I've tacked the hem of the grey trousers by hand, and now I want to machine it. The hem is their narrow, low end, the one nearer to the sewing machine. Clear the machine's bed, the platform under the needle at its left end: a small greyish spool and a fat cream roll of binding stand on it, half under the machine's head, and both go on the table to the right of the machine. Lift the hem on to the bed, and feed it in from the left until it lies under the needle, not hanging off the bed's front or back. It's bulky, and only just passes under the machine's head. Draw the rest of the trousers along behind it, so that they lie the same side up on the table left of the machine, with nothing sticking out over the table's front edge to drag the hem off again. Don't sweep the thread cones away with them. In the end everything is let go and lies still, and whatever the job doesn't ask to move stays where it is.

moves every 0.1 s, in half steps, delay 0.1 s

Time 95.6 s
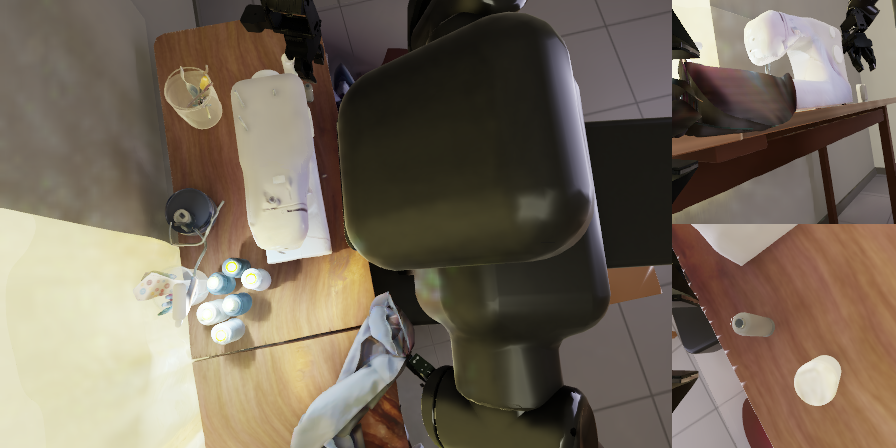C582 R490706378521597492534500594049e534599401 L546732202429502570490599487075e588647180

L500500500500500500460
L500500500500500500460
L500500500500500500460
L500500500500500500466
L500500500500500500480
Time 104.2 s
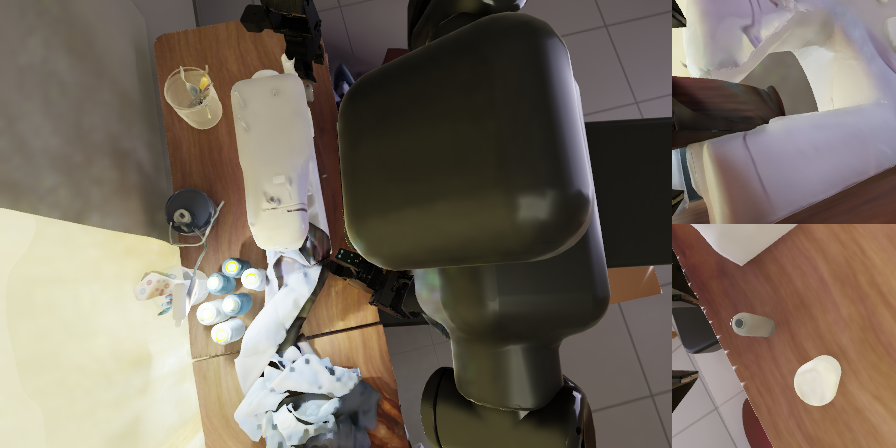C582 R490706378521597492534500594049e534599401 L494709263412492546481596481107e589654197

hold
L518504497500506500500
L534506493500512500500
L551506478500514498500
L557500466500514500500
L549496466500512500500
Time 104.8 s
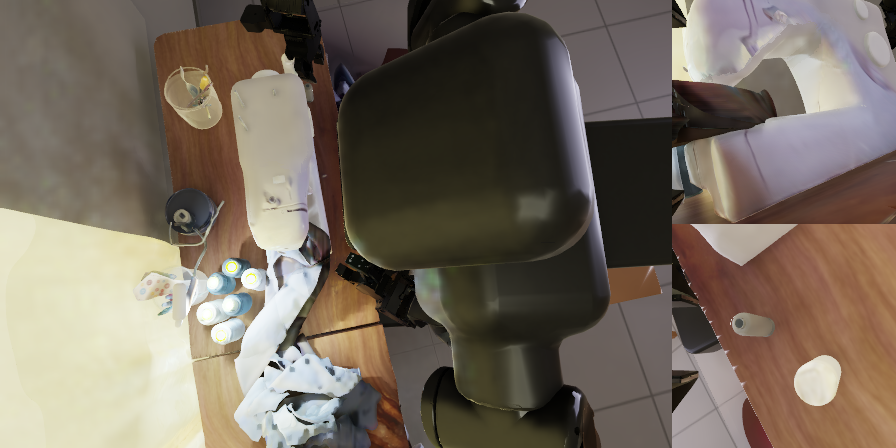C582 R490706378521597492534500594049e534599401 L502709260416492553480596483107e590651192

L539496472500510500500
L521496485
L504498494
hold
hold
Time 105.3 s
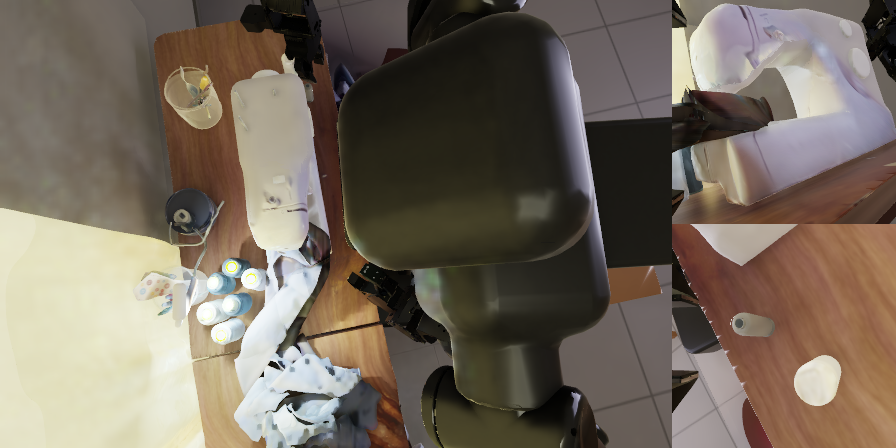C582 R490706378521597492534500594049e534599401 L508709256419492558479596484107e591648185

hold
hold
hold
hold
hold
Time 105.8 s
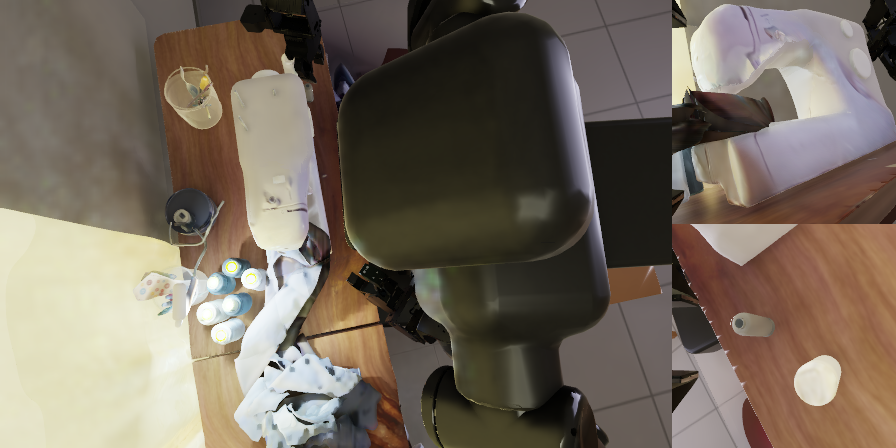C582 R490706378521597492534500594049e534599401 L508709256419492558479596484107e591648185

hold
hold
hold
hold
hold
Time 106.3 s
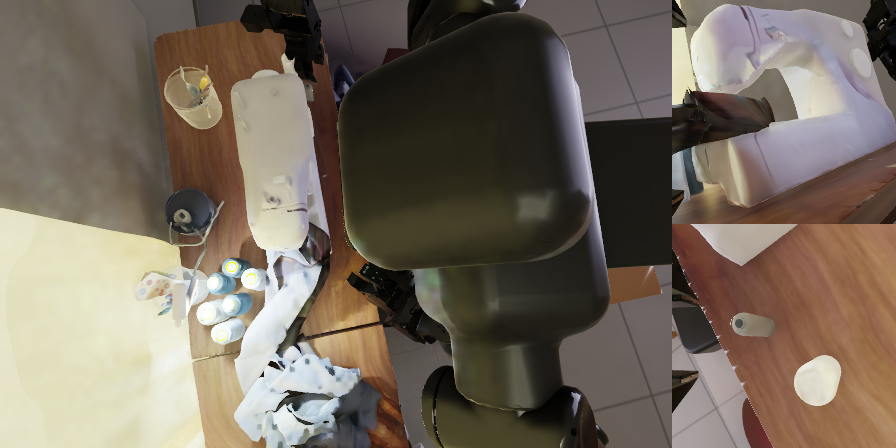C582 R490706378521597492534500594049e534599401 L508709256419492558479596484107e591648185

done
